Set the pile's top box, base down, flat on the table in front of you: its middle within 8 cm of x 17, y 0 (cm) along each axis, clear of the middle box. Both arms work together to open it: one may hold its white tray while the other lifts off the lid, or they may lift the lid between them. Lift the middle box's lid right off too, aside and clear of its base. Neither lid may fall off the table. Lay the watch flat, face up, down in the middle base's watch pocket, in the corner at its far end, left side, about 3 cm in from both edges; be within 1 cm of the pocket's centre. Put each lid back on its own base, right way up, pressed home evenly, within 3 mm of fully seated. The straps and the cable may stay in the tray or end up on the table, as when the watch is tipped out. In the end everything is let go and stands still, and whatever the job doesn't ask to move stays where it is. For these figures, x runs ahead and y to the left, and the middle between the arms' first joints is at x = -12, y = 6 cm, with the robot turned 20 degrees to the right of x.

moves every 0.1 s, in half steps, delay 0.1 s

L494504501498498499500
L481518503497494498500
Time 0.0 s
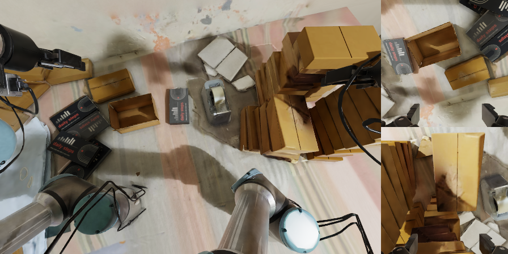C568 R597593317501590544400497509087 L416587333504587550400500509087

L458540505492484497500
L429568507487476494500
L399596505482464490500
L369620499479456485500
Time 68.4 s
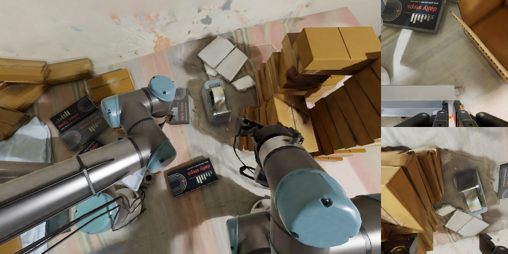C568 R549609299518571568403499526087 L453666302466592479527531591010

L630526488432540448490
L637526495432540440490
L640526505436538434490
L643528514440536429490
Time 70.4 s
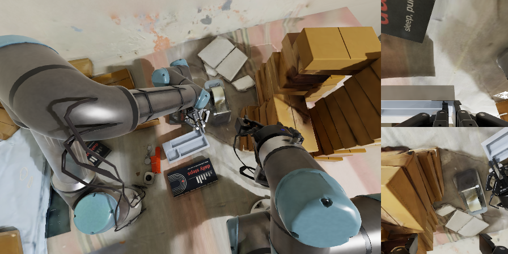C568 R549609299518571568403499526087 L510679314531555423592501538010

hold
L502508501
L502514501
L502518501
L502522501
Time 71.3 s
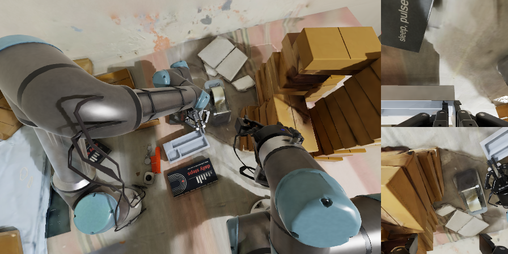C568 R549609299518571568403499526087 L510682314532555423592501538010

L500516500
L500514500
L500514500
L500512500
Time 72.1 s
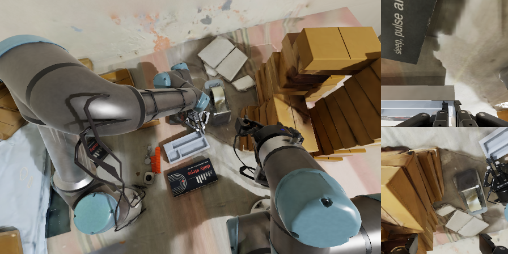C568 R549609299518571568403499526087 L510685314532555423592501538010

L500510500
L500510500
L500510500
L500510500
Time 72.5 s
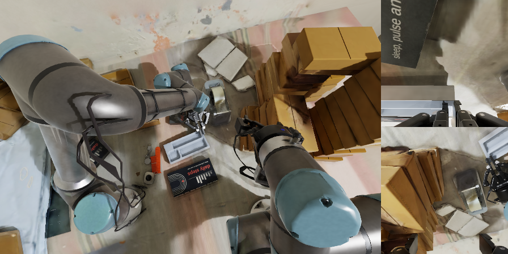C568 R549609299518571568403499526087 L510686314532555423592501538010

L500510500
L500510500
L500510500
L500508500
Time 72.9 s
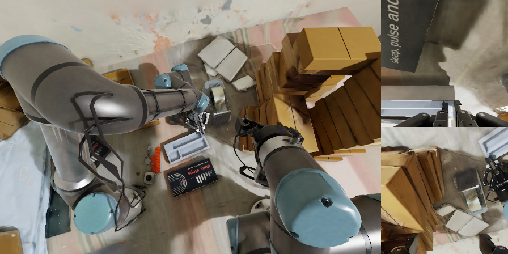C568 R549609299518571568403499526087 L511687314532555423592501538010

L500506500
L498504499
hold
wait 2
L500502500500500500514
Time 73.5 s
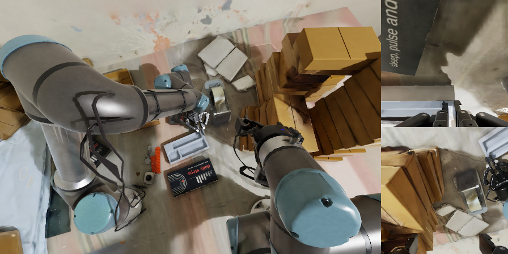C568 R549609299518571568403499526087 L510687314532555423592501538010

L500502500500500500514
L500502500500500500514
L500502500500500500514
L500500500500500500505
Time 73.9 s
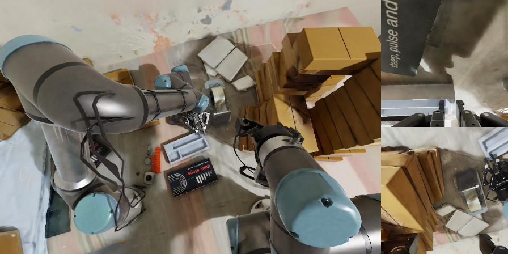C568 R549609299518571568403499526087 L510687314532555423592501538021

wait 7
L500484500
L500468500
L491430489500500500511
L479398478502500501511
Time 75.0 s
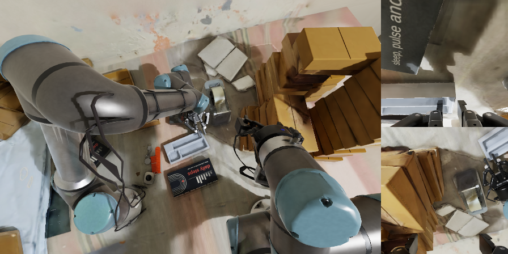C568 R549609299518571568403499526087 L510686314532555423592501538024

L474392460503500500524
L471396443500500500523
L472406432500500500527
L472414425500500500526
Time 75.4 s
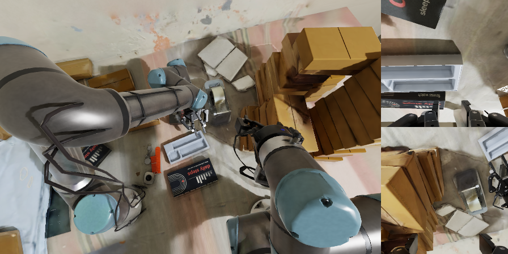C568 R549609299518571568403499526087 L507674310532555423592501539041

L481438440500500500514
L486458456500500500513
L493476475
L498488486
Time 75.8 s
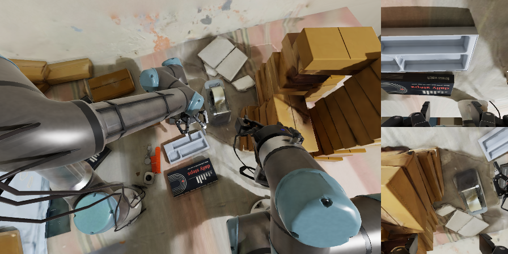C568 R549609299518571568403499526087 L505666303532555423592501539061

L500494493
L501498496
hold
hold
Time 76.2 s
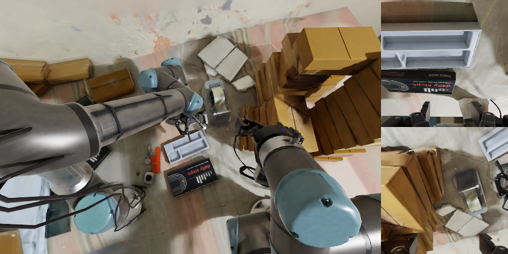C568 R549609299518571568403499526087 L504665302532555423592501538061

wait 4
L479504478503510500500
L422518424509534501500
L338536355515566503500
L348534365513562502500
L276544327513588502500
L322534371509568501500
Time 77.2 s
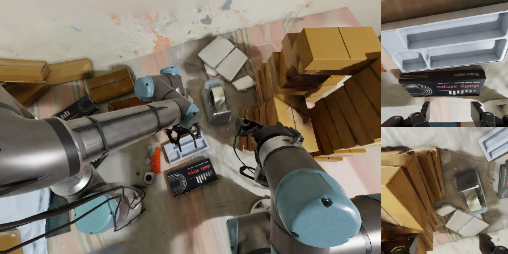C568 R549609299518571568403499526087 L491668289516559421598500520061

L270538355507588500500
L320528394504566501500
L294530393500576500500
L318524415497566500500
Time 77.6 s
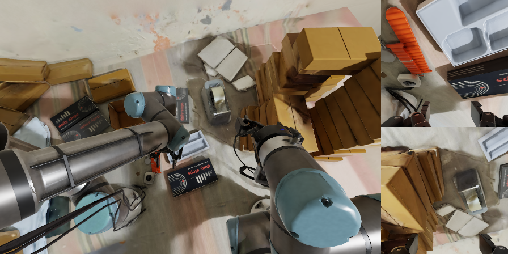C568 R549609299518571568403499526087 L467672272490562422599500488061

L361518437497550500500
L407512462497534500500
L448506481500518500500
L474504492500510500500
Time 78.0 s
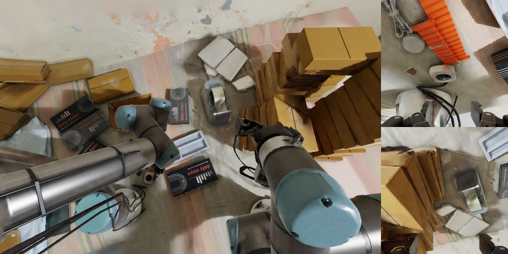C568 R549609299518571568403499526087 L450675264473562426594500466061

L488502496
L494500498
hold
hold
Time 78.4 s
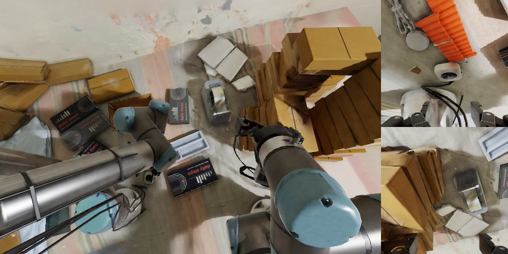C568 R549609299518571568403499526087 L447675263471562427593500463061

hold
L500510500500488500500
L502518501500476500500
L503528502500466500500
L503532502500460500500
L503528502500464500500
L503526502500466500500
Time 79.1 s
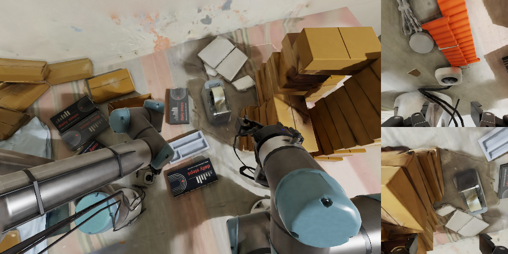C568 R549609299518571568403499526087 L448678263480562424597500474061

L503524502499468502500
L503524502499468502500
L503520502499474502500
L502518501500482500500
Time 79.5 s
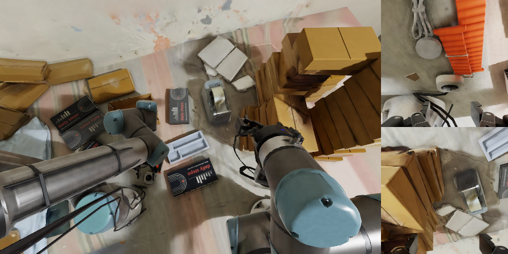C568 R549609299518571568403499526087 L448681264490562422599500487061

L502518501500490500500
L502518501
L500516500
L500516500
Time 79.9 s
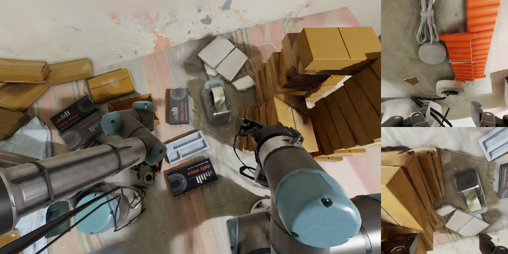C568 R549609299518571568403499526087 L448683264494562422600500493061

L500514500
L500514500
L500512500
L500512500
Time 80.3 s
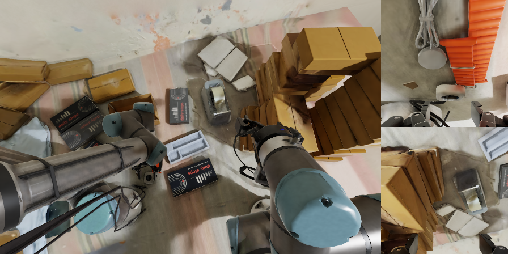C568 R549609299518571568403499526087 L448684264494562422600500493061

L500510500
L502508501
L502508501
L502508501
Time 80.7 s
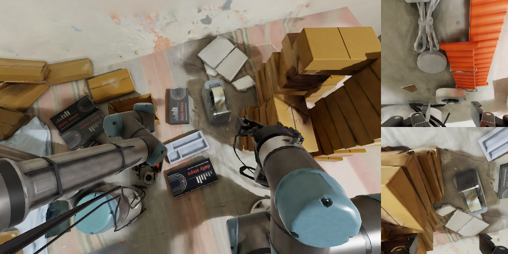C568 R549609299518571568403499526087 L448686264494562422600500493061

L500508500
L500508500
L500508500
L500510500
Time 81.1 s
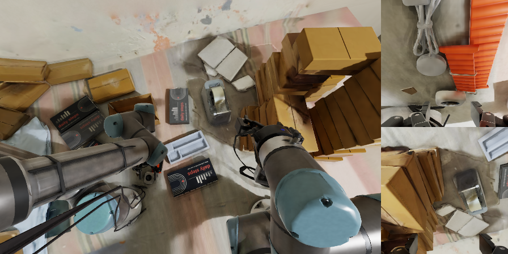C568 R549609299518571568403499526087 L448687264494562422600500493061

L500508500
L500508500
L500508500
L500506500
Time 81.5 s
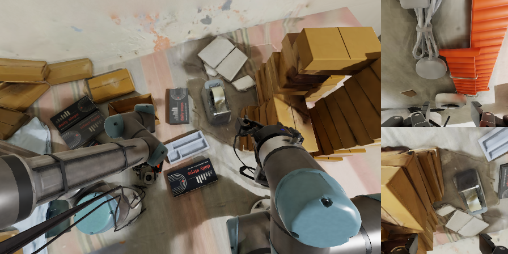C568 R549609299518571568403499526087 L448687264494562422600500493061

L500504500
hold
hold
hold
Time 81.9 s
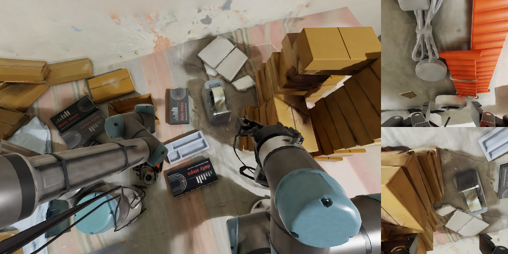C568 R549609299518571568403499526087 L448688264494562422600500493061

L502500501500498500460
L502500501500498500460
L500500500500498500460
hold
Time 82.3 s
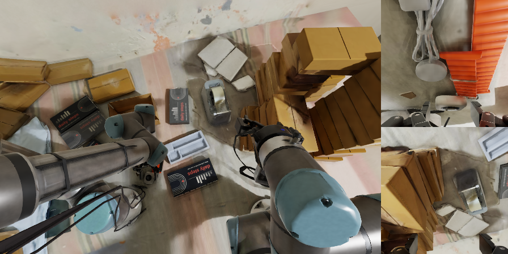C568 R549609299518571568403499526087 L448688264495562421600500494053

L500500500500500500460
L500500500500500500460
L500500500500502500460
L500500500500502500460
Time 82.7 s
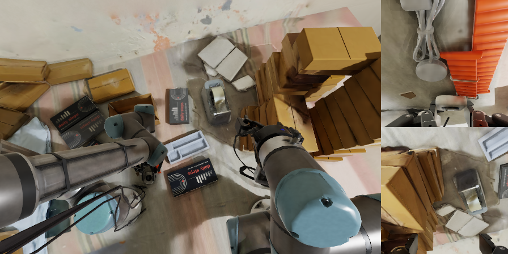C568 R549609299518571568403499526087 L448688264495562421600500494042

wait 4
L499488502
L499476502
L500432503
L500392503
